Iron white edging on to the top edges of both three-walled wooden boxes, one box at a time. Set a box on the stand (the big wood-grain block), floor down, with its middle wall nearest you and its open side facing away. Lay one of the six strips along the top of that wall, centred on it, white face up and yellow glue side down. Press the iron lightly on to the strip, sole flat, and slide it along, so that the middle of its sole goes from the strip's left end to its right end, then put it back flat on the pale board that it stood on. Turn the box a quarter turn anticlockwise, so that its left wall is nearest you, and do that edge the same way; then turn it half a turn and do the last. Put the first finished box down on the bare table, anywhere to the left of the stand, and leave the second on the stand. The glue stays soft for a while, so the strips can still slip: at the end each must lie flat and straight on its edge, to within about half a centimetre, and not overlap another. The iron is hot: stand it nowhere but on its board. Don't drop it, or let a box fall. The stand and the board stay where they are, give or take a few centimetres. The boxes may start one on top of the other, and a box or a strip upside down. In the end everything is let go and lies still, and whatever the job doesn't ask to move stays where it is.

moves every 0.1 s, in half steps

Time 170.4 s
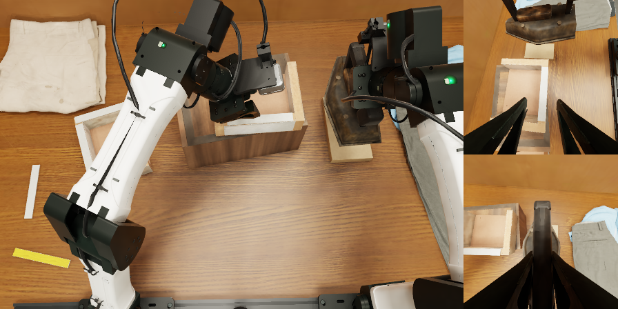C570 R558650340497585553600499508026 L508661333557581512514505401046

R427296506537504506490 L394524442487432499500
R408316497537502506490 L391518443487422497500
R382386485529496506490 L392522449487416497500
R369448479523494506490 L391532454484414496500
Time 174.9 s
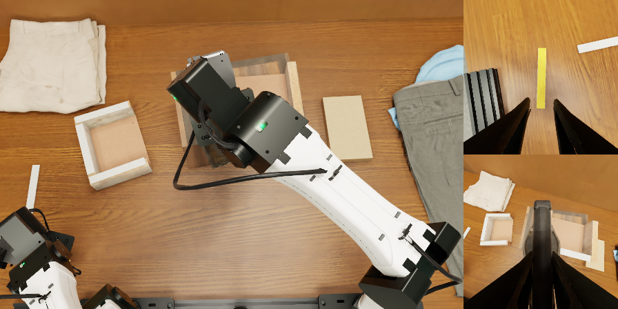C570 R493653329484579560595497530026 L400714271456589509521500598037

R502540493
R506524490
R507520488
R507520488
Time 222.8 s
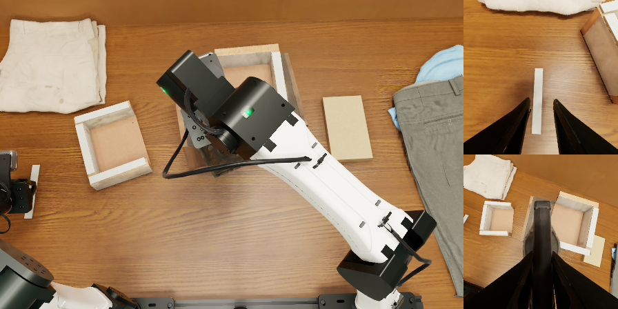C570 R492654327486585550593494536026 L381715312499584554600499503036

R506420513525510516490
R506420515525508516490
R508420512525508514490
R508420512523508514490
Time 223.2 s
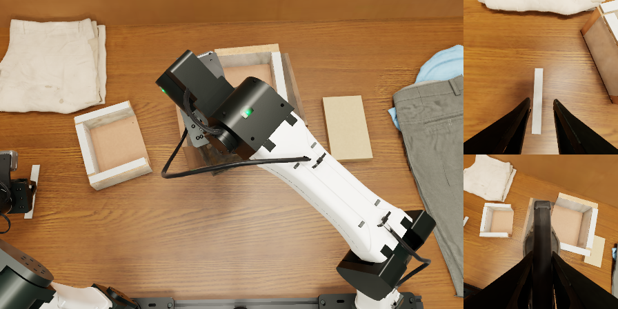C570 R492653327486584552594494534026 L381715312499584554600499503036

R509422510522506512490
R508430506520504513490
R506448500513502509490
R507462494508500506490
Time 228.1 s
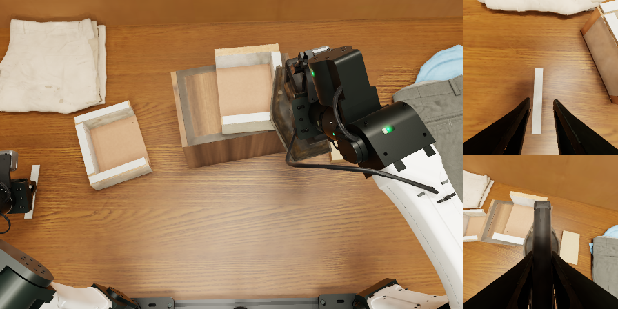C570 R532654332485578561596498527026 L381715312499584554600499503036

R504504493498492499490
R504504493498492499490
R504504493498492499490
R504504493498494499490
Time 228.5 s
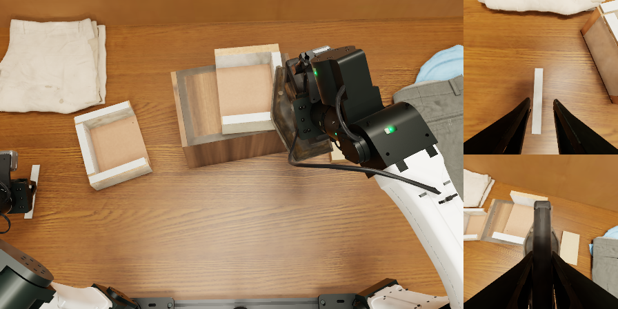C570 R533654332484578561596498529026 L381715312499584554600499503036

R502504493
R500504494
R499504496
R499504496
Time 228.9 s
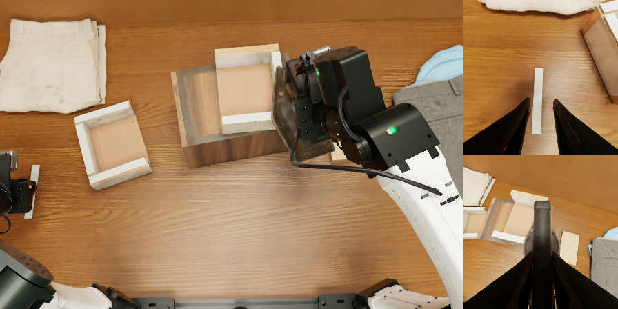C570 R533654332483578561595497530026 L381715312499584554600499503036

R499504496
R496460501502500501490
R495418504507500504490
R508392500510500506490
R517374510520502511490
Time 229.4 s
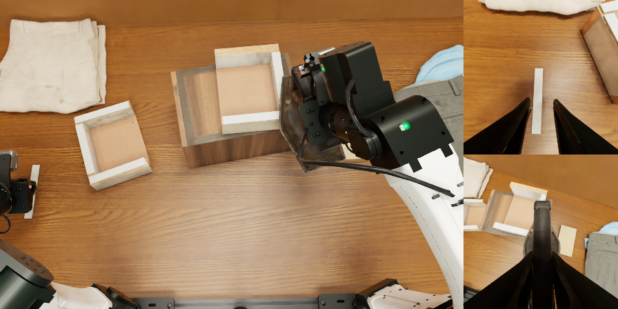C570 R536649327486582555595496531026 L381715312499584554600499503036

R555422503520508513490
R589482490517512510490
R596538500512516507490
R585564515508516506490
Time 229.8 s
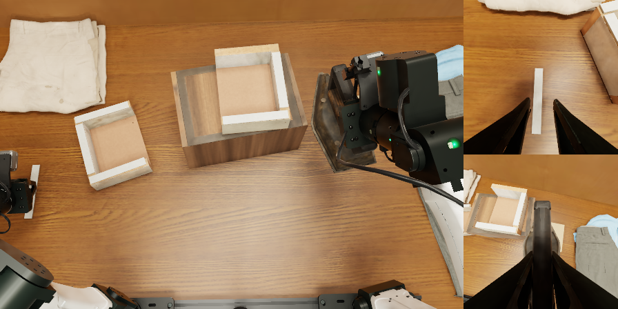C570 R553651326492580559598495520026 L381715312499584554600499503036

R562584551507514509490
R550596567505512509490
R548596566505512509490
R550598567503514510490
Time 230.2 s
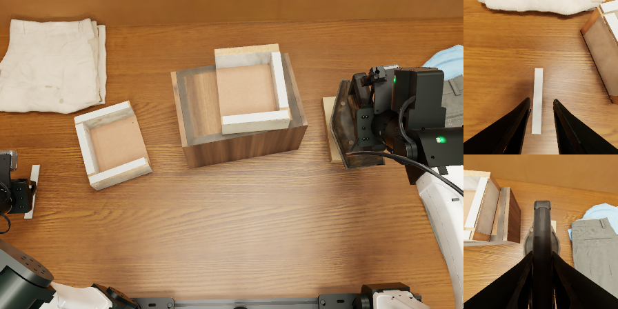C570 R566671334498580560599495510026 L381715312499584554600499503036

R542588559505512509490
R531576550505508509490
R510552537507504510490
R496534530509500510490
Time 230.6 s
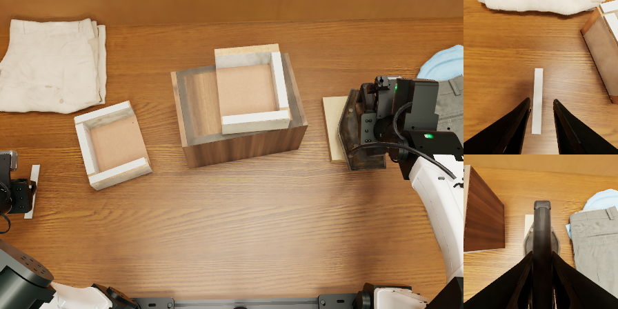C570 R573687337502582558600495503026 L381715312499584554600499503036

R487508527511498509490
R485490527511498509490
R485480529511498509490
R486478531513498509490
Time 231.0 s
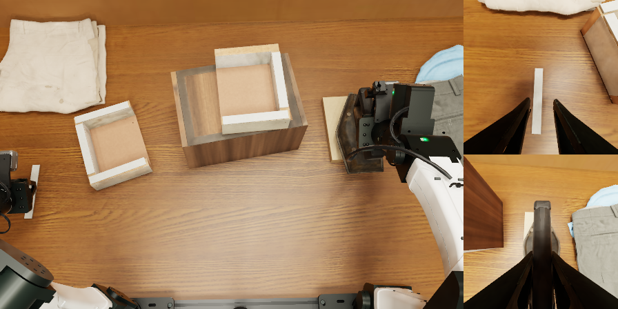C570 R573690337501582557600496504026 L381715312499584554600499503036

R486478531513498509490
R488478530513498509490
R488482522508498508490
R492484515506500507490
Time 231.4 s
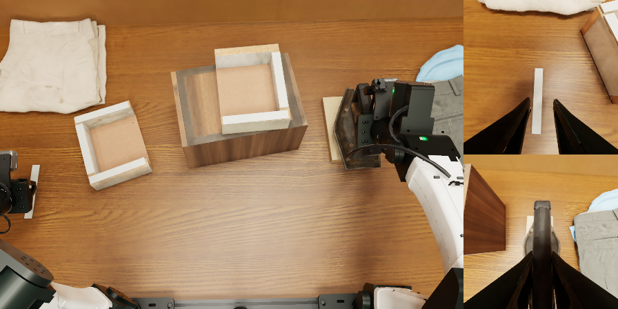C570 R572689339499580560600498505026 L381715312499584554600499503036

R494482514505500505490
R497480513507502502490
R499480513506502500490
R501482512
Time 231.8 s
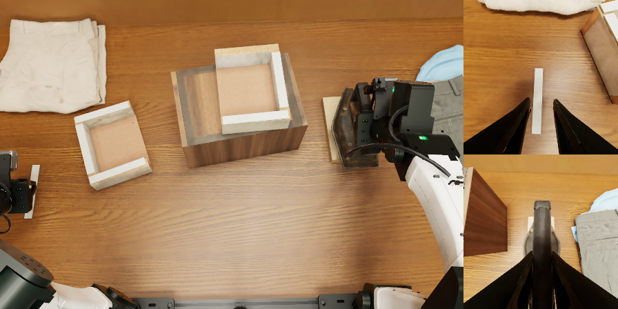C570 R571689340498580560600500504026 L381715312499584554600499503036

R501484510
R502490508
R503496503
hold
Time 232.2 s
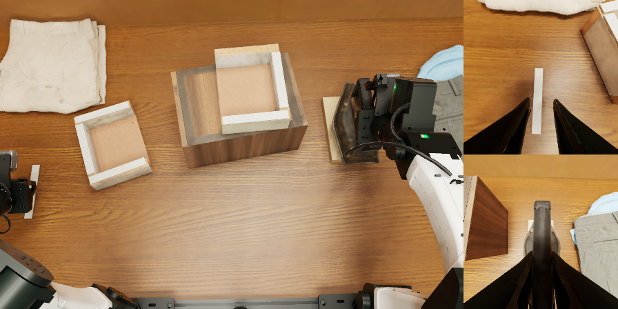C570 R571687341498579562600500504026 L381715312499584554600499503036

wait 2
R502522499
R502544499
R501558496
R500578477487500499490
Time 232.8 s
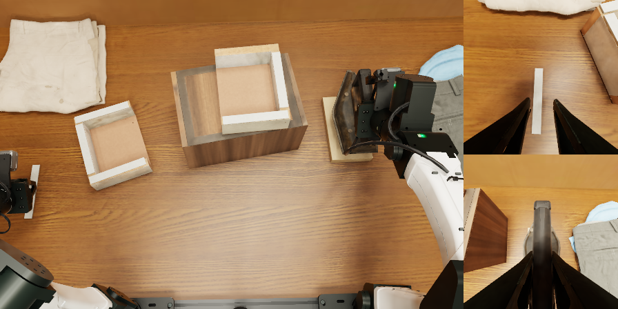C570 R572687345498574567600499504026 L381715312499584554600499503036

R499592467479500500490
R499590467479500500490
R499576473484500500490
R499568475485498500490
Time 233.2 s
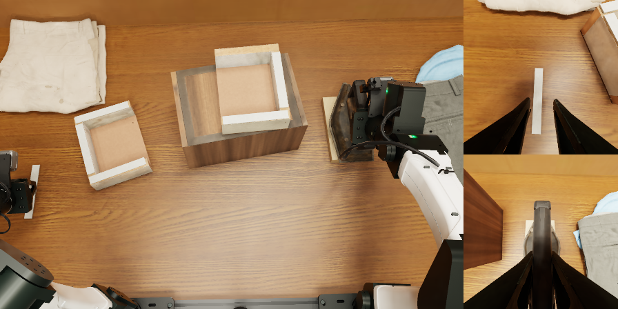C570 R572695345498578563600499504026 L381715312499584554600499503036

R499556475487498499490
R498548471487498499490
R497542468487498499490
R500540469489500499490
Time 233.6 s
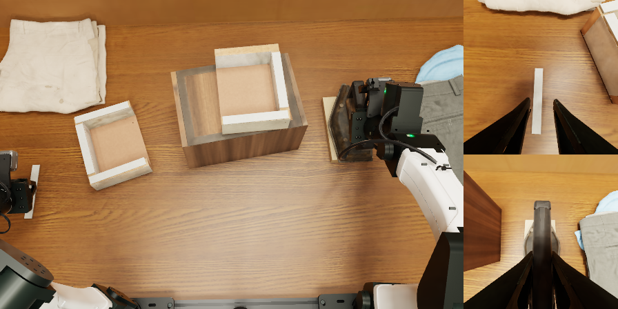C570 R572697345498578562600500504026 L381715312499584554600499503036

R500538469489500499490
R500540469489500499490
R498532471490498501490
R499528473490498501490
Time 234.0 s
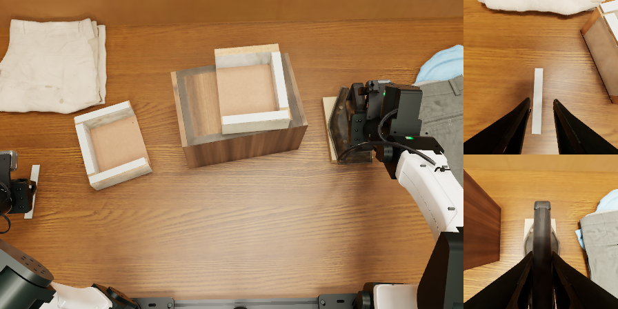C570 R572698344498578563600500503026 L381715312499584554600499503036

R499528475490498501490
R497528476489498499490
R497526480489498499490
R499526482489498499490
